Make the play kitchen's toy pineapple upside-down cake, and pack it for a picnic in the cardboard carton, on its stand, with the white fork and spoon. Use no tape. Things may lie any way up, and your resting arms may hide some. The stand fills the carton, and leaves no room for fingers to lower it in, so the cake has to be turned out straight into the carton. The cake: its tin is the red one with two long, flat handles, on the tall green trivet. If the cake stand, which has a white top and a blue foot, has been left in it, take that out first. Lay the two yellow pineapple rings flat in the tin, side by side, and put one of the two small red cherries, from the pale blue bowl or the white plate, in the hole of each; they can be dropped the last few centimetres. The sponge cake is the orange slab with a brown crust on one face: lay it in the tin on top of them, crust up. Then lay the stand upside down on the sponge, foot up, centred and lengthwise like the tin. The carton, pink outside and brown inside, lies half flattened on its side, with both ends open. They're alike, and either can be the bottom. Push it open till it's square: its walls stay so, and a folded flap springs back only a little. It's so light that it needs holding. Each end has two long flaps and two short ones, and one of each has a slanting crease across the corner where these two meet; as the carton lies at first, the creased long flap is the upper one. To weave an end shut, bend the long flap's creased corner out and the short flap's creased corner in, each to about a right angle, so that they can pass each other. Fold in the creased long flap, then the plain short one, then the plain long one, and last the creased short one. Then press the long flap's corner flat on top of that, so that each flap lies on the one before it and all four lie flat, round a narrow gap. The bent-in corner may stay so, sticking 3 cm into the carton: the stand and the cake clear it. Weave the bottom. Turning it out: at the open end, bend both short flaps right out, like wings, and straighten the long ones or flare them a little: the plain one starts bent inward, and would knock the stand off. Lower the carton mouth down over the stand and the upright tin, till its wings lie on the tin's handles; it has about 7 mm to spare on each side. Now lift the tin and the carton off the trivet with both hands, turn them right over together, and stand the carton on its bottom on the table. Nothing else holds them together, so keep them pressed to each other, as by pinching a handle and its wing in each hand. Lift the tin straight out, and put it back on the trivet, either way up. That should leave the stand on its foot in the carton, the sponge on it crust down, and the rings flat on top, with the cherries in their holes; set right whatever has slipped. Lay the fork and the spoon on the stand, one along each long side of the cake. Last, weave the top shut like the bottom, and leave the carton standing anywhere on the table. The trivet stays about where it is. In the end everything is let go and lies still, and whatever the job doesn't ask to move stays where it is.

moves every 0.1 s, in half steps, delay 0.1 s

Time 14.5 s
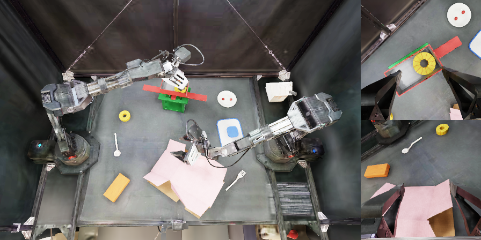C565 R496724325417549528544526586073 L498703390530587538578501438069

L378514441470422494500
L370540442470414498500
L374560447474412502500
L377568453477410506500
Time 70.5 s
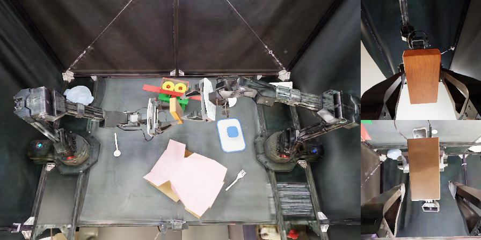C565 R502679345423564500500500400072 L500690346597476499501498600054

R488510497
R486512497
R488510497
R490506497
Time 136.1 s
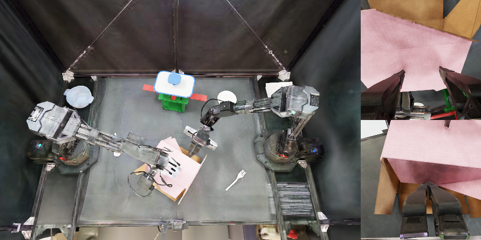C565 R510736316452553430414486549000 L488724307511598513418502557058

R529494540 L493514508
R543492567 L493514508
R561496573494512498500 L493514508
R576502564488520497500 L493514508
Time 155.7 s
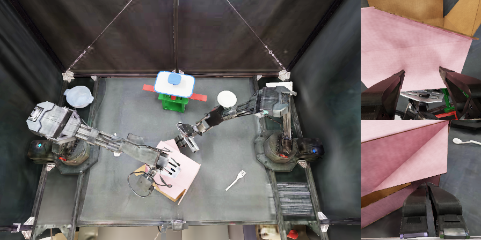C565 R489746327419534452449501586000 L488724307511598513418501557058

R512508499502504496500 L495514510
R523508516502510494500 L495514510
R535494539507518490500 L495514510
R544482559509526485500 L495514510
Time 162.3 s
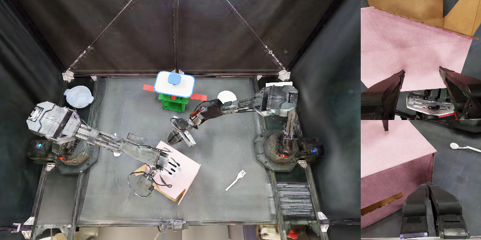C565 R485739330424542450445501584000 L488724307511598513418501557058

R502498494 L495514510
R502498496 L495514510
R502496494 L495514510
R502496496 L495514510
R502496494 L495514510
R502496494 L495514510
R502496494 L495514510
R502498494 L495514510
R502498496 L495514510
R500498496 L495514510
L495514510
R500498496 L495514510
L495514510
R500498496 L495514510
R500498496 L495514510
L495514510
R517488513 L495490508498496502500
R534478529 L496466504496496500500
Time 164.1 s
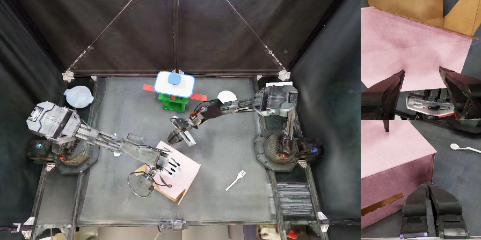C565 R486738330424541449444501583000 L488724307511599513418501557058

R558466528496500494514 L496450478473486486483
R570462525495502486509 L502432450450478466483
R566456507492502469521 L503426430431466453473
R555452492491500453515 L502430422423460450481
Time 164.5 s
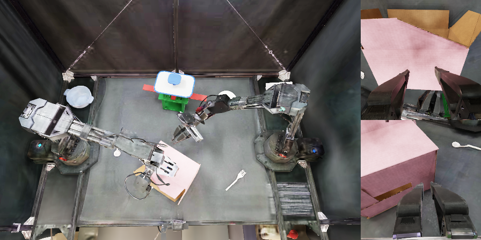C565 R494733332427543447444507582012 L486718300519598497414518548038

R543456483500504446526 L502442420417452456474
R534454480510508445518 L504446422415448460483
R524460474518516447526 L505452428416442468484
R518464473524522452518 L505456432416438474492
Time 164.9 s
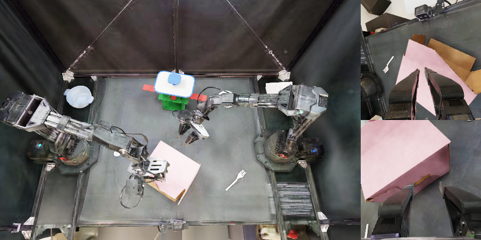C565 R503725328444564447455530584044 L486710286548579462415553505004

R508468473531530460510 L503464434417438482500
R502470472535534464500 L505468438417436486500
R490470467536540477500 L506482450419434490500
R487476481527526492500 L506488472446458492500
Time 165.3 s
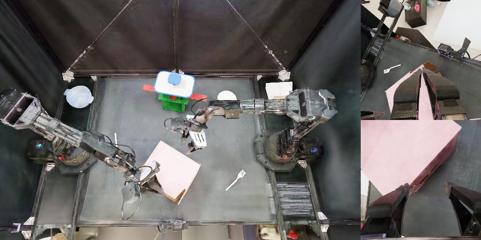C565 R506721321458585467482528594058 L486706273571552453430547447000

R486482497516510503500 L504490494478480494500
R487486511508504507500 L505496508494492498500
R487486515503504508500 L505496508
R487486513501504508500 L506494506
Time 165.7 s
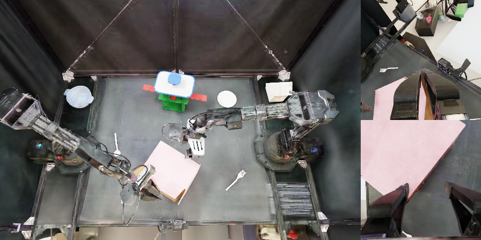C565 R506720318460589477489520597058 L486705270578543454438539432000

R487488511502504506500 L506496506
R489490511502504506500 L505496508
R489488511502504506500 L505496508
R489490511502504506500 L505496508
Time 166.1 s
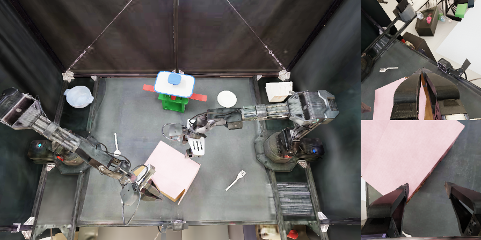C565 R506720318460589477489520597058 L486705270578543454438539432000

R489490511502504506500 L505494508
R489490511502504506500 L505494508
R489490511502504506500 L506494506
R489490511502504506500 L506496506
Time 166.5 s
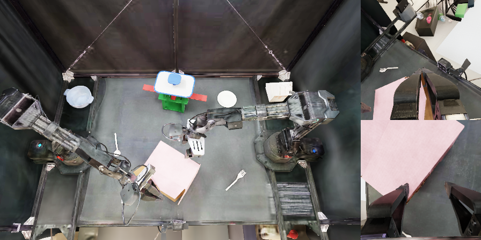C565 R506720318460589478489520597058 L486705270578543454438539432000

R489490511502504506500 L506496506
R489490511502504506500 L505494508
R491492509 L506494506
R493492508 L505494508
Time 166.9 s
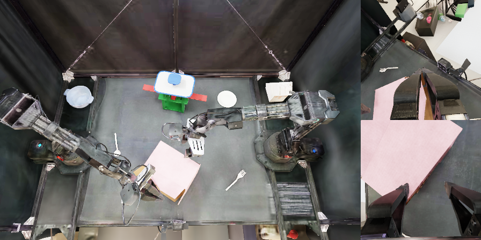C565 R505719318458588478489519598058 L486705270578543454438539432000

R496494506 L506494506
R498496502 L505494508
L506496506
L505494508
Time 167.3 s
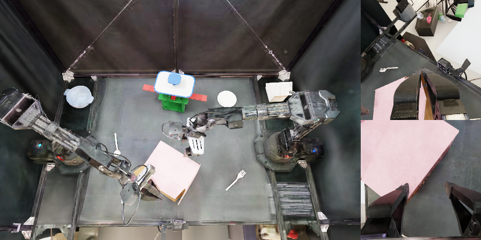C565 R505719319457588479490519598058 L486705270578543454438539432000

L506494506
L505494508
L506494506
L506496506
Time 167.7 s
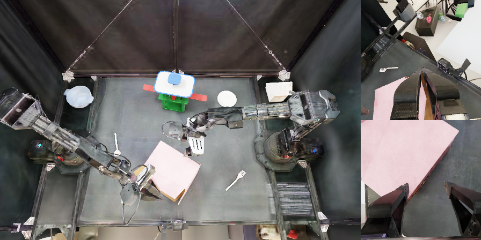C565 R505719319457588479490519598058 L486705270578543454438539432000

L506494506
R496498498502504498500 L506492504492488499500
R494496494504510498500 L508492503486480499500
R497498488506510496500 L508492499484474499500
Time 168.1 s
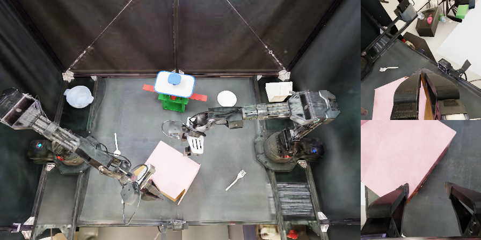C565 R504718320457588481493518598058 L487704271579542455440538429000

R497500480508508495500 L506494494482472501500
R491498461516524497500 L507512488461446509500
R484500445524540502500 L507526482445426512500
R477506428527540510500 L507538482447414508500
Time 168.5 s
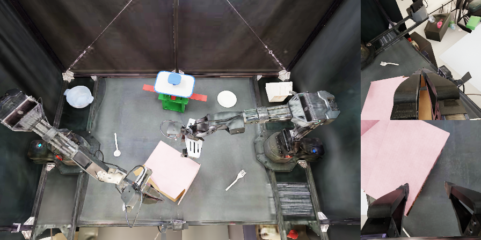C565 R502716317456589493510513599058 L487706268587537467457524413000

R475510426529534516500 L507542486455408507500
R481526453521520514500 L504550496466404505500
R488540475514506507500 L502556502469400506500
R494542494508500501500 L499560508476398504500
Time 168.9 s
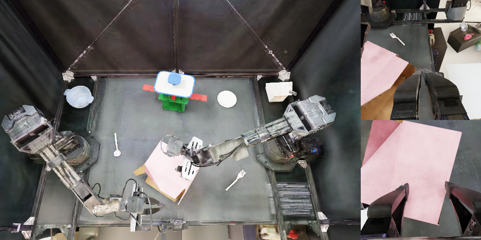C565 R499717305449585512529504596058 L487716265591540509510497401000

R502546502506500496500 L499562510478398502500
R506544502504498496500 L506556523484416503500
R506540500504498496500 L514550533490434503500
R508534499504498494500 L531532544494462500500
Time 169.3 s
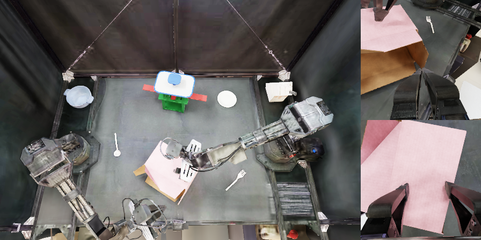C565 R498721305448584513530503595058 L487729266573546550561488422000

R506528500504498496500 L546520556496480498500
R508524501504498496500 L548512552498492496500
R508524501504498494500 L547508544500496496500
R510522501504500494500 L534504531
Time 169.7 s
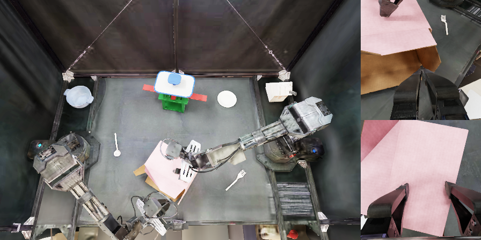C565 R497723306447584514530503595058 L493735273566549557570487430000

R510522501504500494500 L522500524
R510522499504498494500 L513492515
R510522499504498494500 L509488511
R510522499504498494500 L507488511
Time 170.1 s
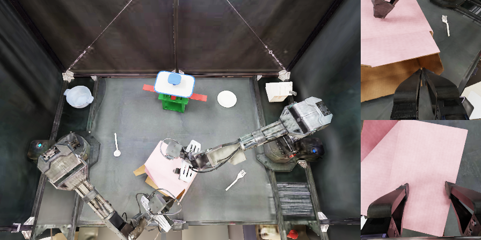C565 R497723306447584514530503595058 L496737276566549557570488430000

R510522499504498494500 L507488513
R510522499504498494500 L507488513
R510524499502498494500 L507488511
R510524499502498494500 L507488513
R510524499504498494500 L507488513
R510522499504498494500 L507488513
R510522499504498494500 L507486513
R510524499503498492500 L507486513
R510522499503498492500 L505488512
R510524499504498494500 L507486513
R510522499502500494500 L505488512
R510524499503498492500 L507486513
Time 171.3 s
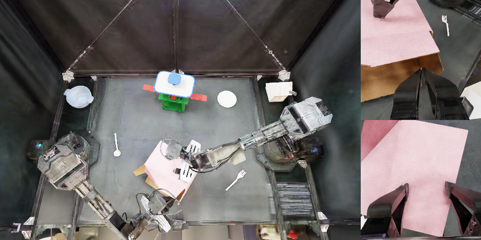C565 R497723306447584514530503595058 L496737275566549557570487430000

R510524499503498492500 L505488512
R510522499502500494500 L507488513
R510522499502500494500 L505488512
R510524499504498494500 L507486513
R510524499504498494500 L507486513
R510522499502500494500 L505488512
R510522499502498494500 L507486513
R510522499502498494500 L507486513
R510522499502498494500 L507488513
R510522499502498494500 L505488512
R510526499504498494500 L507486513
R510528499504498494500 L507488513
R510528499502498494500 L518488505502496496500
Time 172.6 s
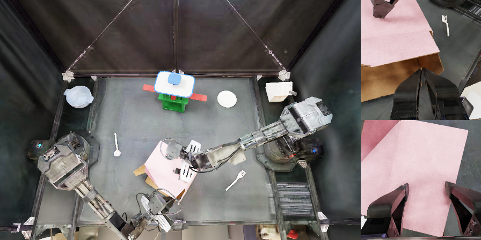C565 R497723306447583514530503595058 L496737275566549557570487430000

R510530499503500492500 L530486500504496496500
R510530499503500492500 L545482491504490500500
R510530501503500492500 L553482488506484504500
R512530499503500492500 L557482492505480508500
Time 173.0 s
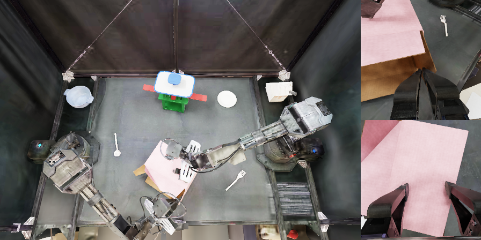C565 R497723306446583514530503595058 L500738273564548560572490431000

R512530499503500492500 L556480498503478510500
R512530499503500492500 L556478508503480508500
R512530499503500492500 L555478518502480506500
R512530499503500492500 L546476523502484504500
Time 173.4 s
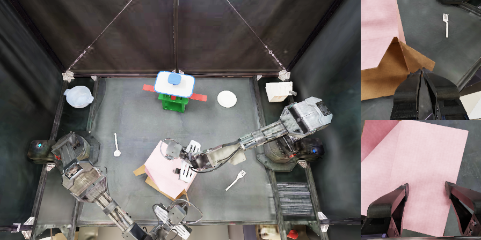C565 R497723306446583514530503595058 L508738271553551567579499439000

R512530499503500492500 L540474527502486502500
R512530499503500492500 L526474524500490500500
R512530501503500492500 L518474521500492498500
R512530499503500492500 L506472506500494496500
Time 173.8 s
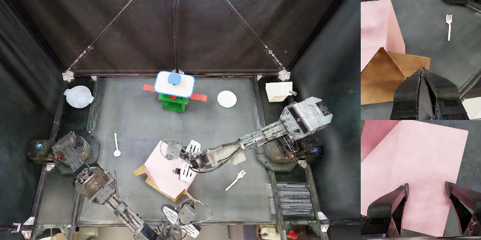C565 R497723306446583514530503595058 L513738272547552571582503443000

R512530499503500492500 L495474492500496494500
R512530499503500492500 L455466481505506492500
R512530499503500492500 L418460472509514489500
R512530499503500492500 L380458489509526485500
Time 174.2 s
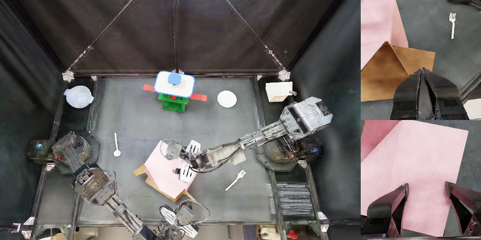C565 R497723306446583514530503595058 L509739272547551572582505443000

R512530499503500492500 L366462520509534481500
R512530499503500492500 L381494569507530484500
R512530499503500492500 L399524599505524490500
R512530499503500492500 L432544611502514496500
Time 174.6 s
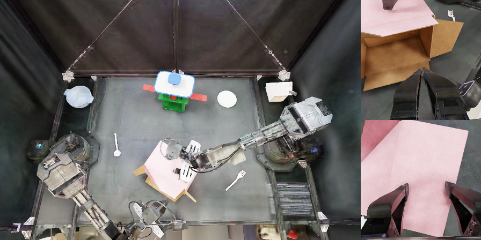C565 R497723306446583514530503595058 L486740275563543564571502429000

R512530499503500492500 L454552605502508498500
R512530499503500492500 L481534573
R512530499503500492500 L496514548
R512530499503500492500 L504496524
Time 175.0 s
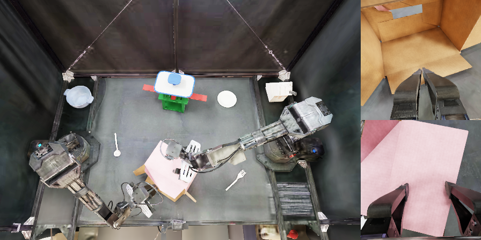C565 R497723306446583514530503595058 L478750290566543562567503426000

R512530499503500492500 L505490514
R512530499503500492500 L505488510
R512530499503500492500 L505486510
R512530499503500492500 L503488510
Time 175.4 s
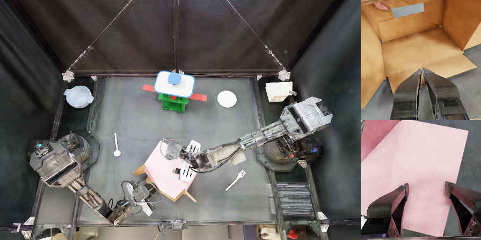C565 R497723306446583514530503595058 L478751291566543561567503426000

R510528499503500492500 L503488512
R512530499503500492500 L503488510
R512530499503500492500 L503488510
R512530499503500492500 L503488510
R512530499503500492500 L503488510
R512530499503500492500 L503488510
R512530499503500492500 L505486510
R512530501503500492500 L504490506
R512530499503500492500 L502494504
R512530499503500492500 L500496502
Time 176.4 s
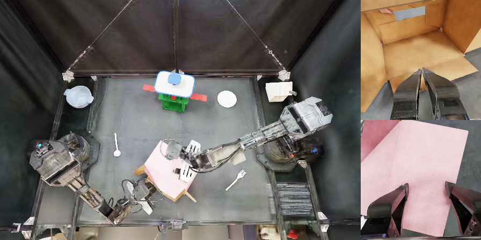C565 R497723306446583514530503595058 L478750292566543562567502426000

R512530501503500492500 L500494502
R510528499503500492500 L502494502
R512530499503500492500 L502496500
R512530499503500492500
R512530499503500492500
R510530499503500492500 L496508494
R512530499503500492500 L491520487500500502500
